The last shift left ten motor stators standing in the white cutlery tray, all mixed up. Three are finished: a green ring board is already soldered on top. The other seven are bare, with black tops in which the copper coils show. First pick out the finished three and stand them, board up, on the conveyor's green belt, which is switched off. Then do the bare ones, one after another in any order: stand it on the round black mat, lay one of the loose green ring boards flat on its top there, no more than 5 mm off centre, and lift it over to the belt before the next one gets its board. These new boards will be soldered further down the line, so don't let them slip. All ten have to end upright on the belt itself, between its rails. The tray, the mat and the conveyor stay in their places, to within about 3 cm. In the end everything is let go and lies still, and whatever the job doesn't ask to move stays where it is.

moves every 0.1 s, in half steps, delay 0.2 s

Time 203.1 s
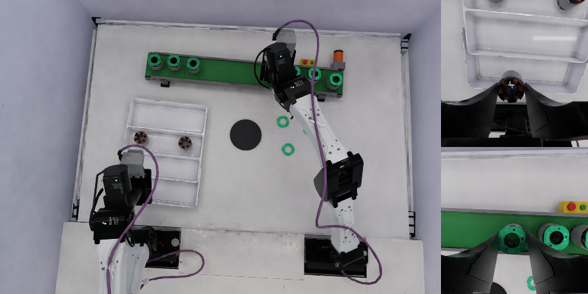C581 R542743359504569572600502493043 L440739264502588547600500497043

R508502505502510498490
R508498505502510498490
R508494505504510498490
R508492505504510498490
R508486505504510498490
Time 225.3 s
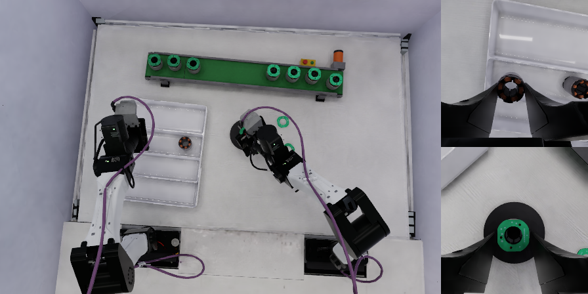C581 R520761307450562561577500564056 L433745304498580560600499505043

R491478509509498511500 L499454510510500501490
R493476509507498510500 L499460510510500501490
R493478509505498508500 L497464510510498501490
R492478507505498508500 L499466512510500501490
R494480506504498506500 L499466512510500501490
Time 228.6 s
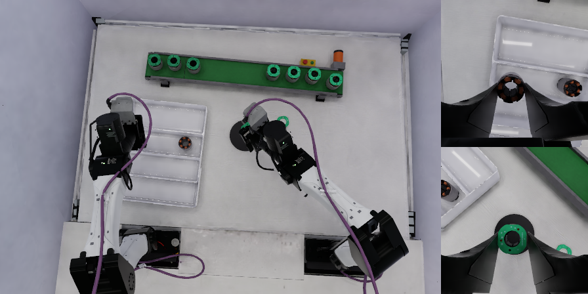C581 R519739307447557562576501565044 L433738306497577564600500505043

R495474508
R491470513506500504490
R489468515508500505490
R491474513506500506490
R495482508
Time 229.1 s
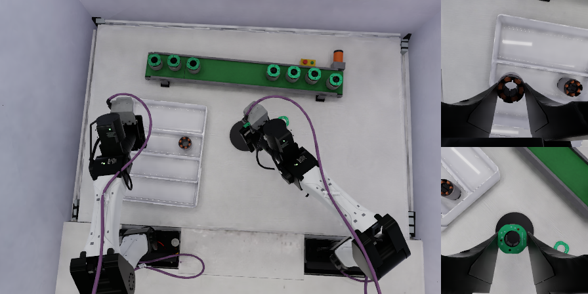C581 R520737307447559561576501565044 L433739306497577564600500505043

R496488506
R498492504
R498494502
R498494502
R498494502
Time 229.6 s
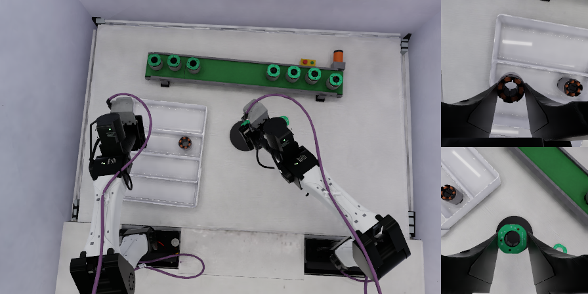C581 R519735308447557562576501565044 L433739306497577564600500505043

R498496502
hold
hold
hold
hold
hold
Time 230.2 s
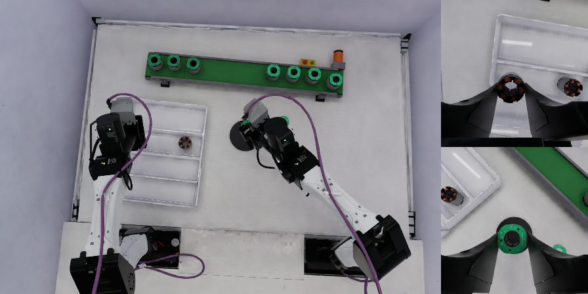C581 R519735308446556563576501564044 L433739306497577564600500505043

hold
R507502520500512500490
R517502541500524502490
R526502566502538502490
R534508586500550502490
R540526594498556500490
R544542593494558498490
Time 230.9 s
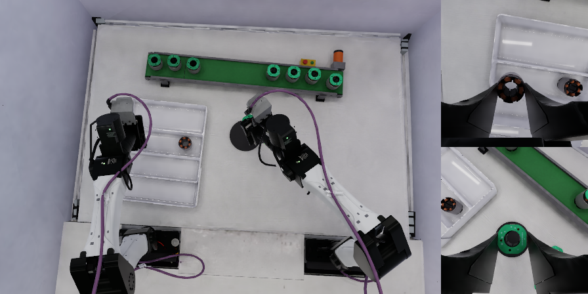C581 R520729315451552570583503556044 L433739306497577564600500505043

R548546589494560496490
R548542589496562496490
R550540587496562496490
R552544583494562496490
R551552581490560495490
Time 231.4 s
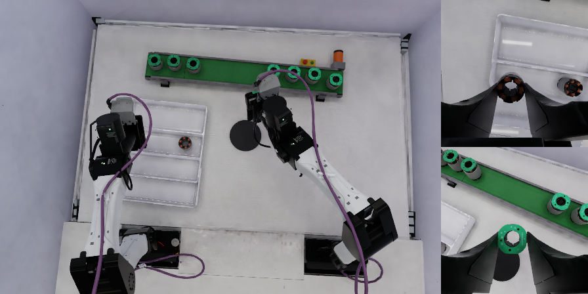C581 R524728333473548583596507527044 L433739306497577564600500505043

R549556581490558493490
R537560578487552491490
R529562574487544491490
R512570567485532487490
R504574558483522485490
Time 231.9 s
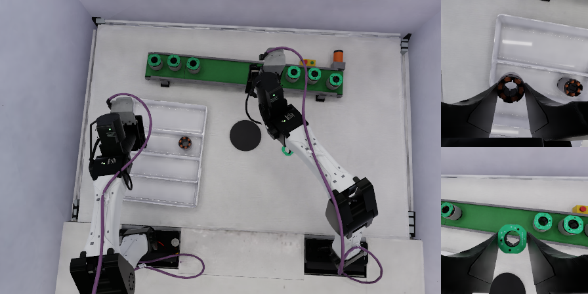C581 R527726350493545589599511502044 L433739306497577564600500505043

R506576534481516485490
R509592515479512481490
R516602501477510481490
R514602503479510481490
R516594499481508481490
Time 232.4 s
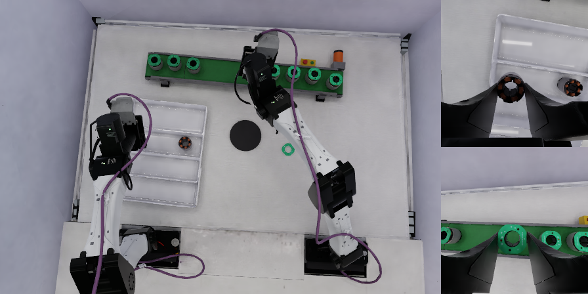C581 R524729362500547589599512493044 L433739306497577564600500505043

R520590495481508483490
R521584489483508483490
R519576491483508483490
R520576493485508485490
R519582491485508485490
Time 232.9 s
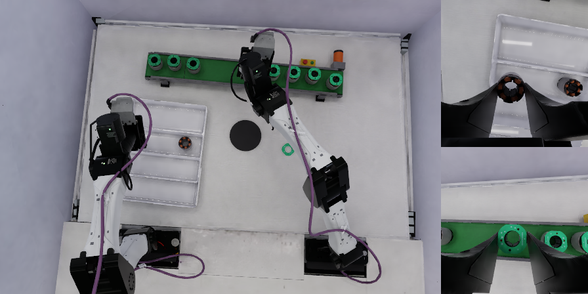C581 R524735363502550587599509493044 L433739306497577564600500505043

R521586489483508483490
R521584489483508483490
R521584489483508483490
R521578489485508485490
R521566489487508485490
